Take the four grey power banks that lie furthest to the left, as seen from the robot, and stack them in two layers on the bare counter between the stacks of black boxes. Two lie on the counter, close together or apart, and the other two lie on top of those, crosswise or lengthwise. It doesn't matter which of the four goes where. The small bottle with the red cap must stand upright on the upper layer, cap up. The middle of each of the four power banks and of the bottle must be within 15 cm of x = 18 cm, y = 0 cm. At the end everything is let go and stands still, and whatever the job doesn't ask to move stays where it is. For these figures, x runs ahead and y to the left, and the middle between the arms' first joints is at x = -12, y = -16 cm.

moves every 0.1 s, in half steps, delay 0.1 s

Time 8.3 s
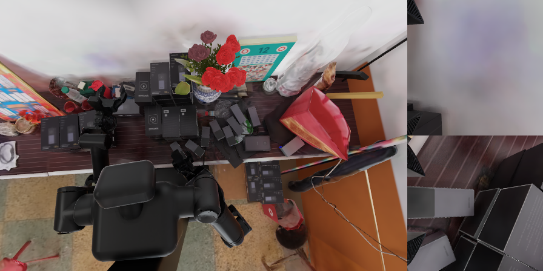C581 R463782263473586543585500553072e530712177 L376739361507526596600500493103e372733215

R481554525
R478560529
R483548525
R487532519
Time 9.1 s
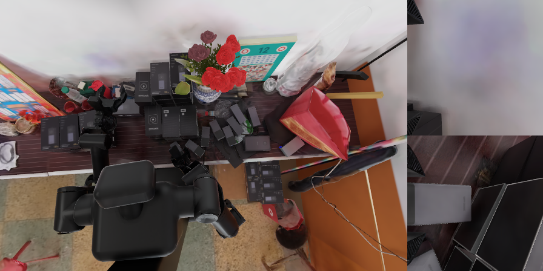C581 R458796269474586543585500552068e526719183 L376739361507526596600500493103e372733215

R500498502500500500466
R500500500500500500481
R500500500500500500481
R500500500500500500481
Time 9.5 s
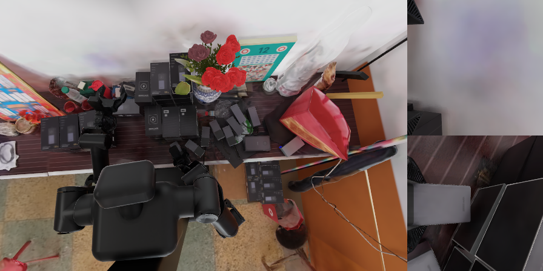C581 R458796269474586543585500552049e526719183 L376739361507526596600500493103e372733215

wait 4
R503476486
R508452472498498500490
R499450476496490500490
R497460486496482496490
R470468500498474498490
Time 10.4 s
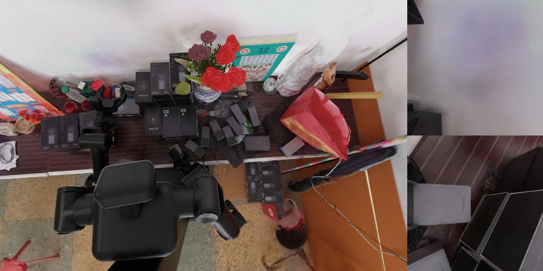C581 R460790264474589538583500556049e527718183 L376739361507526596600500493103e372733215

R443472509502468502490
R407462511511468511490
R383454507515468517490
R367470512511474515490
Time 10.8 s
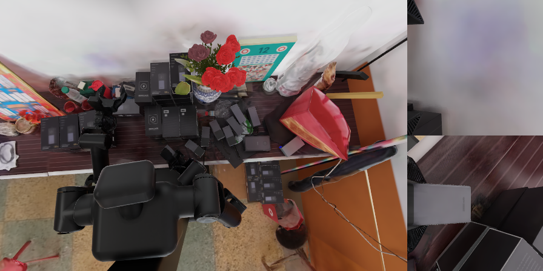C581 R447784263464587534569500572049e528724195 L376739361507526596600500493103e372733215

R366488528510482509490
R367506547504490502490
R371522553500496498490
R380530559500500498490
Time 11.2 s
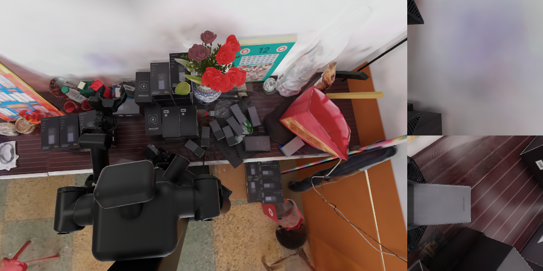C581 R422786268458585531560500580049e513731208 L376739361507526596600500493103e372733215

R391536552498502498490
R424534538
R452528525500500500490e470500542
R479522513e496500536
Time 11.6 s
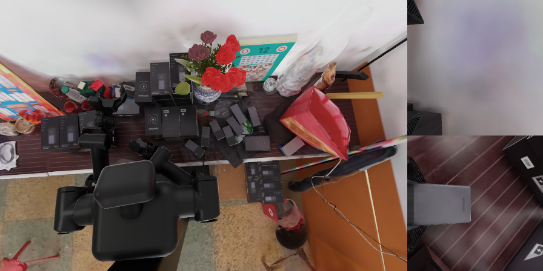C581 R404794276460587530561501579049e495734217 L376739361507526596600500493103e372733215

R491510514
R497500510
R496498502
R498498502
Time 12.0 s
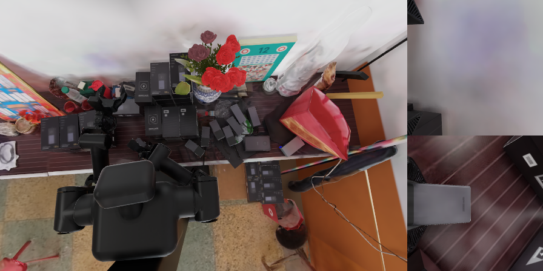C581 R402796277460587530561500579049e495734221 L376739361507526596600500493103e372733215

hold
R498498502
R498498502
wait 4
R498498502500500500514
R498498500500500500507
R498498500500500500505
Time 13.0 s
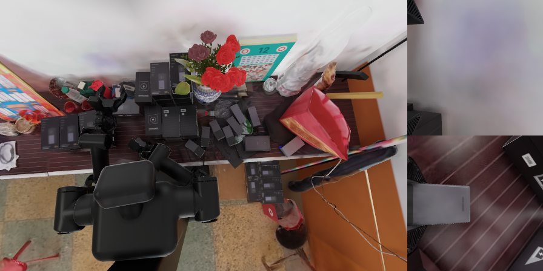C581 R402796278460586531561500579053e495734221 L376739361507526596600500493103e372733215

R502504496
R502504496
R502504498
R502476498
R502450498
R514434495504498506500
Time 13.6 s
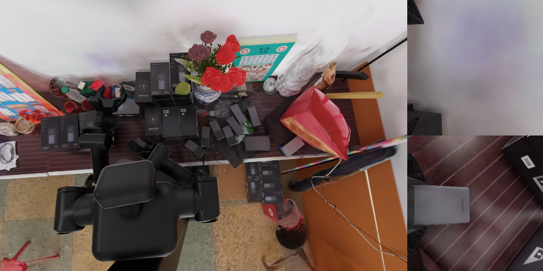C581 R402793277461587530561500579056e496734221 L376739361507526596600500493103e372733215

R537436492507496510500
R579458476507494510506
R606474468508494508506
R628486473504500502500
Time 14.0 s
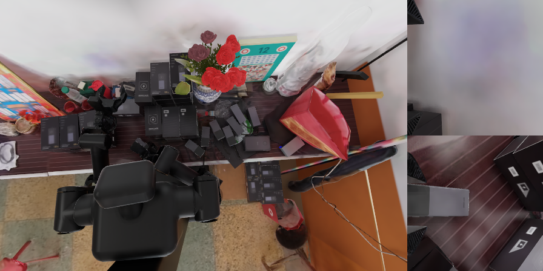C581 R412781274453582533558501582058e508733218 L376739361507526596600500493103e372733215

R629486477500504500500e633460459
R633488486498508498500e623450459
R639492494498510494500
R636496496498508494500
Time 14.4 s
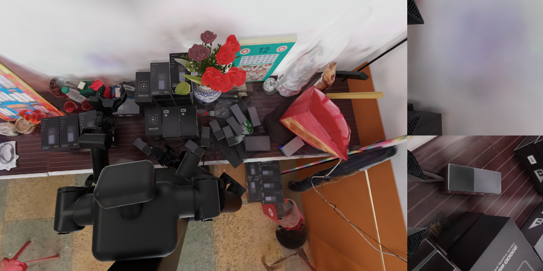C581 R437778270454582534560501580061e534725210 L376739361507526596600500493103e372733215

R636498496498508496500
R640502502
R640506504
R634508508500496496500
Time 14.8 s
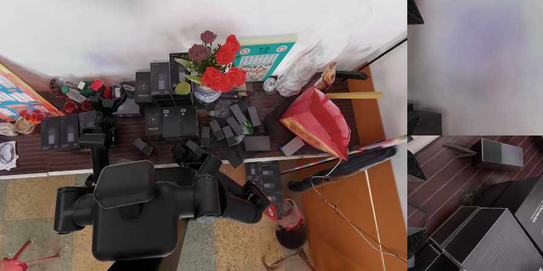C581 R463777270455582535563501577061e555706202 L376739361507526596600500493103e372733215

R626512507500494498500
R596514505
R568514500500498496500
R536506500
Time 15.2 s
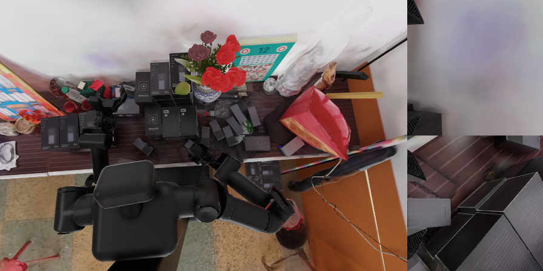C581 R483778272454582535561501579061e568686199 L376739361507526596600500493103e372733215

R524504499
R510502501
R506500502
hold
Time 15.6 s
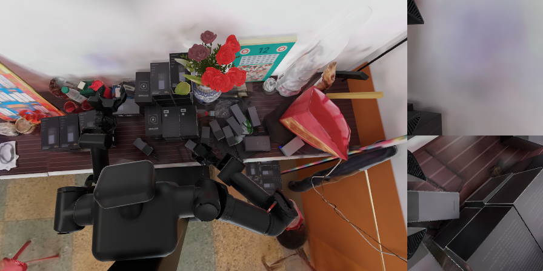C581 R487779272454582535561500579061e568682198 L376739361507526596600500493103e372733215

hold
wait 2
R491518510
R481538517
R471550524
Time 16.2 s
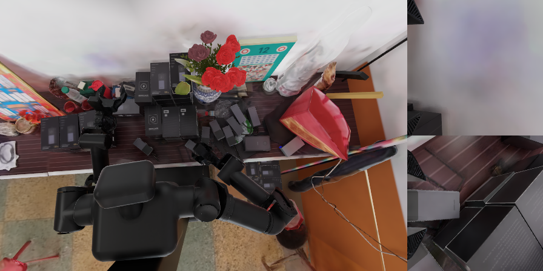C581 R487781273454582535561500579061e568685200 L376739361507526596600500493103e372733215

R468556530
R472544526
R477528519
R485518511
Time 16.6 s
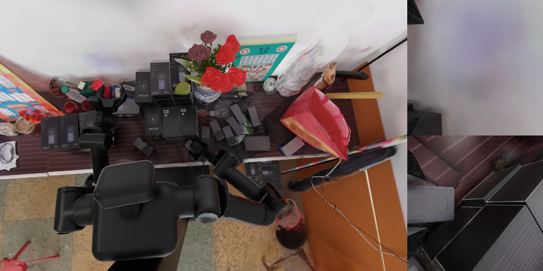C581 R482791278455582535561500579061e564695204 L376739361507526596600500493103e372733215

R490512505
R496506504500500500468
R498502500500500500468
R500500500500500500476
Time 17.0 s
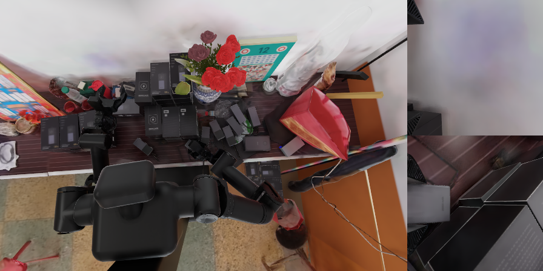C581 R480793279454582535561500580052e563698205 L376739361507526596600500493103e372733215

R500500500500500500482
R500500500500500500481
R500500500500500500481
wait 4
R500474496
R498446492
R491400489
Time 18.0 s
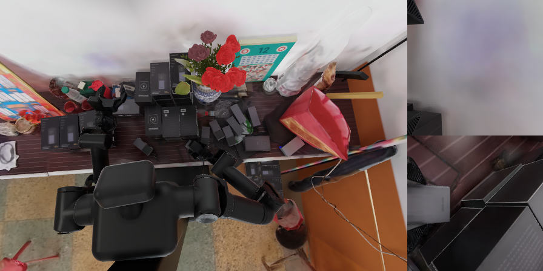C581 R481790277455583534561501579049e564696205 L376739361507526596600500493103e372733215

R489374487
R473382484502500500490
R461398486
R436438490500500500490
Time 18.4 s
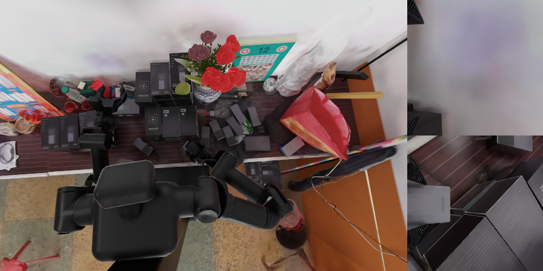C581 R478770273456584533561501579049e565692203 L376739361507526596600500493103e372733215

R422470504502502498490e436616540
R390496504
R364504502506496504490
R350500489504490508490
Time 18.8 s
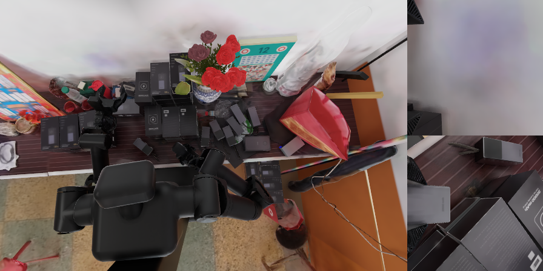C581 R463768270460585533563499578049e552712208 L376739361507526596600500493103e372733215

R349488483503488510490
R353478482505486512490e401556548
R357474480507484514490
R359478480507486512490
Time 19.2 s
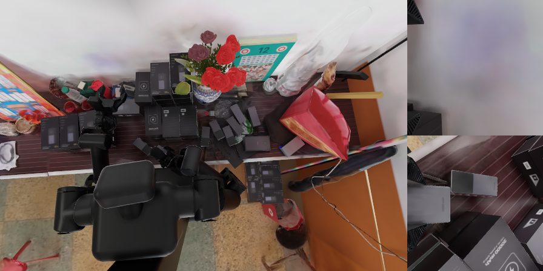C581 R435767267453582532557500582049e529728217 L376739361507526596600500493103e372733215

R357480478507486512490
R359498482505490510490e417518551
R362516490504496506490
R382550501500504500490
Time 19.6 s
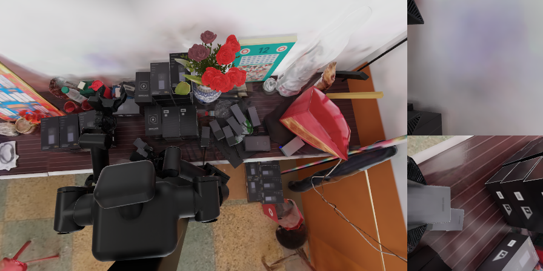C581 R407767264446578532551500586049e512733224 L376739361507526596600500493103e372733215

R393570508496510496490
R417586511494512494490e430498528
R427586514494514494490e438494527
R457570516498510494490
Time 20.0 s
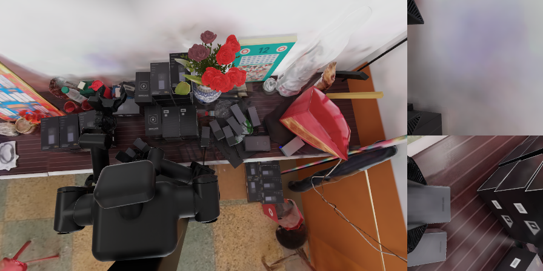C581 R388783265452581534558501581049e497734228 L376739361507526596600500493103e372733215

R471546508500506498490
R482524503
R488510501
R490498503
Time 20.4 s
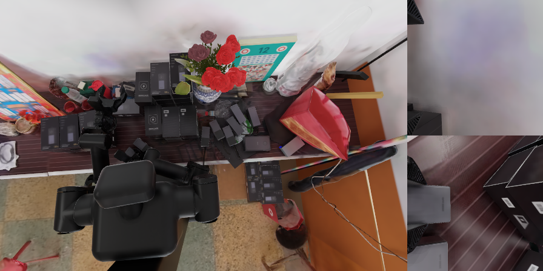C581 R384793267455582535561500579049e492733230 L376739361507526596600500493103e372733215

R494496502e503498514
R496496502e503498514
R498496504
R498496504
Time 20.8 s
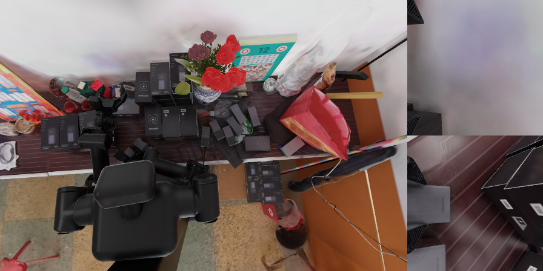C581 R383793266455582535561500579049e492733232 L376739361507526596600500493103e372733215

R498496504
R498496502
R498496502
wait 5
R500500500500500500514
R500500500500500500507
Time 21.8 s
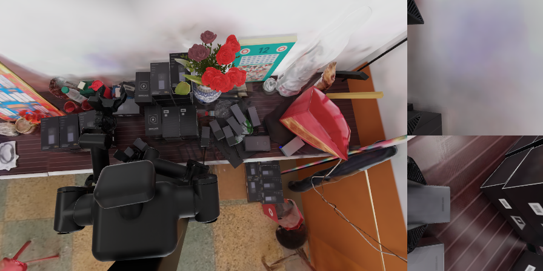C581 R383793267455582535561500579050e492733232 L376739361507526596600500493103e372733215

R500502500500500500505
R504506498
R504506498
R502504498
R517478491
R529452484
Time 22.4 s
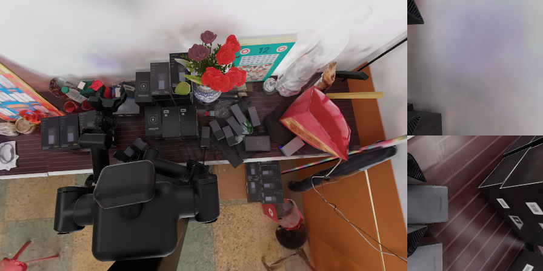C581 R383791267455582535561500579056e493733232 L376739361507526596600500493103e372733215

R562442494500506502500
R592446503498510502500
R621470519498516500516
R632484532498520500516e607492480
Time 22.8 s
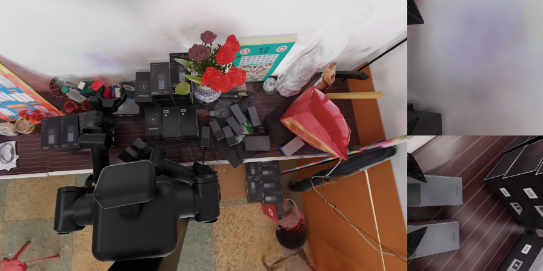C581 R397781266456582537564501576058e503733227 L376739361507526596600500493103e372733215

R642498532498524498512e612484472
R640500536500530498500
R639504524498534498500
R639508520496536498500
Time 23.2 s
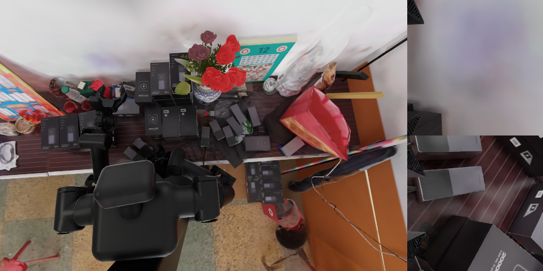C581 R425780272463582543577501563071e524730219 L376739361507526596600500493103e372733215

R639510518496540498500
R639510518496542498500e564454424
R638510512496540498500e556450423
R642508510494540496500
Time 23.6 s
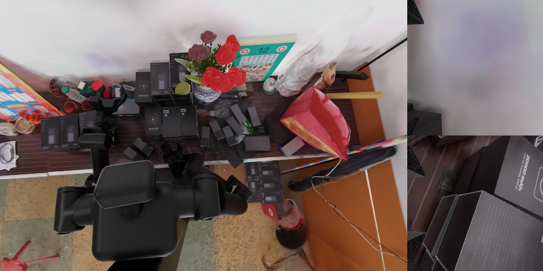C581 R452781277477583550592502539071e539721207 L376739361507526596600500493103e372733215

R642506506494538496500
R644504508496538496500
R638504500496536496500
R634504500496532496500e529440446
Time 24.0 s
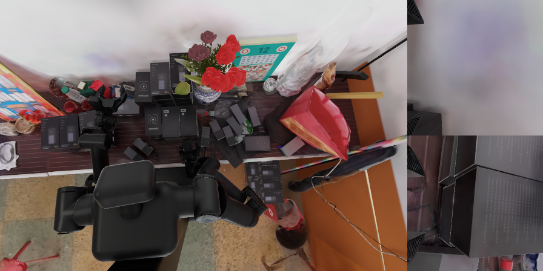C581 R480781279492585552599501512071e550710196 L376739361507526596600500493103e372733215

R600502498496524498500e515456455
R574500498496518498500
R542498498498510500500
R528498502500506498500
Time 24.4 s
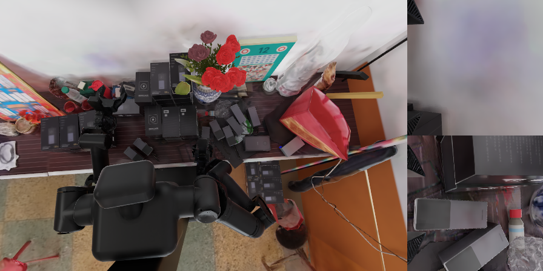C581 R498782279501587550600501497071e554702189 L376739361507526596600500493103e372733215

R512500499
R504500500
hold
hold
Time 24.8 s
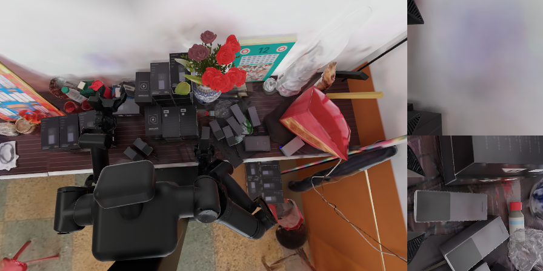C581 R500782279502587550600500495071e554701189 L376739361507526596600500493103e372733215

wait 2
R503516516500502500500
R506534530500504500500
R504550538
R502558540500502500500
R500548532
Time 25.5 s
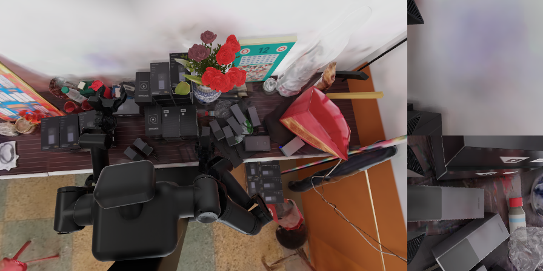C581 R501790285504587550600500493071e552706192 L376739361507526596600500493103e372733215

R499534524
R497520514
R498512508
R498506504500500502460
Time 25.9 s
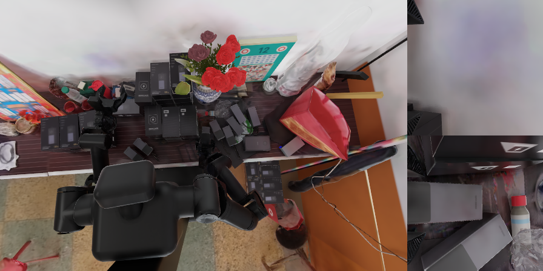C581 R502796289504587550600500492071e549710195 L376739361507526596600500493103e372733215

R498502500500500502460
R498500500500500500467
R500500500500500500481
R500500500500500500481
